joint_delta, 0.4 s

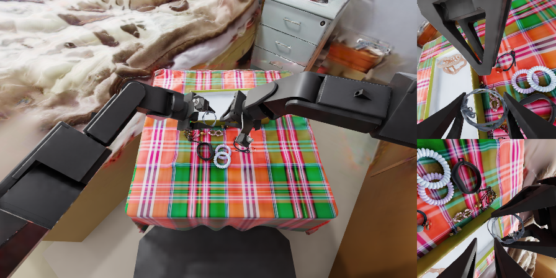R joints -57 32 83 -96 42 40 -15, 541 -26 123, 19 62 -76, 16 74 65, 21. L joints 34 -21 -37 78 -5 -65 -3, 554 19 110, 12 -81 -57, -92 13 -37, 46. Torso joints 160. Base. Camera 217 25 568, 50 0 -86, 0 -100 0

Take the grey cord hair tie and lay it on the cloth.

R519534424471350603594511 L500497531468542494477495 B500500500
